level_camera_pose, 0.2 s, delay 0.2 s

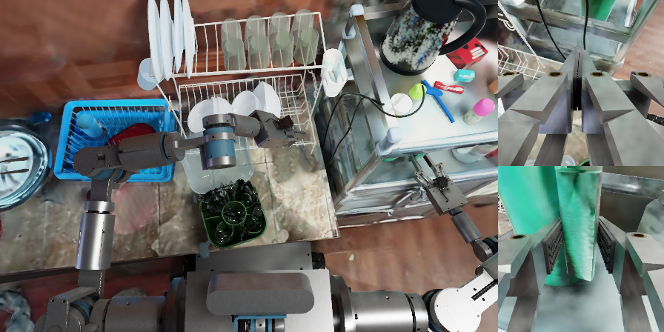R 550 1156 464, -32 17 93, 93 -12 35, 31. L 139 948 435, 59 76 26, 40 0 -91, 0. Camera 1321, -1 94 34, 100 1 0
R638789366468517593593488535031 L535737359559576526540500409000

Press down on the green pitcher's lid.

R638789366468517593593488535046
